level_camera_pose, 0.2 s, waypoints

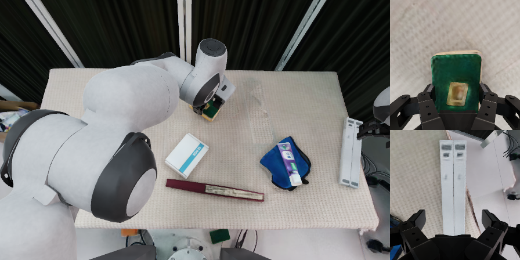R 592 721 255, 0 100 -1, 95 0 -31, 85. L 57 826 431, 0 100 0, -60 0 -80, 57. Camera 848, 2 93 37, 100 -2 0
R648680314500600499595500469085 L514706358500600500440500420057

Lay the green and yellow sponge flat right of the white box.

R648681313500600499595500469085 L514703357500600500440500420057
